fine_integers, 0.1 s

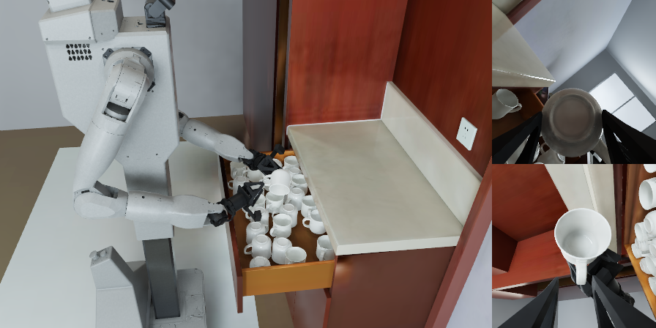R 431 -160 271, 85 50 14, -7 37 -93, 39. L 519 -84 277, 43 -88 21, -62 -12 77, 67. Base. Camera 200 -1549 1342, 10 82 -56, 99 -12 0
43126,-15998,27106,-11107,9398,-5560,3864,51856,-8449,27740,14128,-1469,9282,6660,0,0,0

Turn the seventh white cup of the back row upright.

43142,-16016,26940,-11079,9530,-5444,4016,51849,-8436,27853,14094,-1456,9297,2576,0,-2,-2
